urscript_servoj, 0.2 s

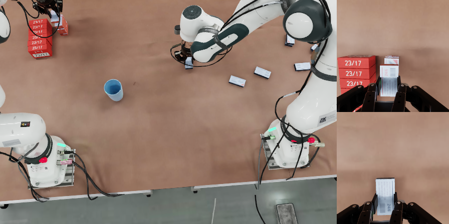R joints 16 28 27 -124 -24 147 61, 391 -133 40, 0 -2 -100, 2 -100 2, 35. L joints -2 29 -1 -103 4 132 -9, 656 508 123, 2 3 -100, 7 -100 -2, 35. Camera -277 4 1184, 34 -2 -94, -8 -100 -1
servoj([0.2807, 0.4954, 0.4781, -2.1587, -0.4201, 2.5594, 1.0651]) # right
rq_move(156) # right
servoj([-0.0374, 0.4999, -0.0212, -1.8029, 0.0667, 2.3108, -0.1546]) # left
rq_move(155) # left

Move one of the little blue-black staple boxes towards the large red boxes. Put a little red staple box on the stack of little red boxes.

servoj([0.3075, 0.5507, 0.4759, -2.0999, -0.4317, 2.5531, 1.0603]) # right
rq_move(254) # right
servoj([-0.0217, 0.5409, -0.0357, -1.7469, 0.0427, 2.2777, -0.1161]) # left
rq_move(254) # left
